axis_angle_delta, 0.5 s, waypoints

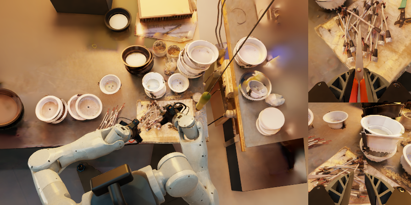R 331 -301 96, 69 23 -68, 31 -95 -1, 18. L 296 -137 53, 18 -43 -88, -91 -41 1, 15. Camera 5 -115 1377, 28 -12 -95, -39 -92 0

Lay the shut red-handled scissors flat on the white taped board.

right position: 0.0 0.0 0.0; rotation: 0.70 0.44 0.57 0.1; gripper: 1.7
left position: -3.4 -2.9 -0.6; rotation: 0.01 -0.02 -1.00 28.7; gripper: 0.0
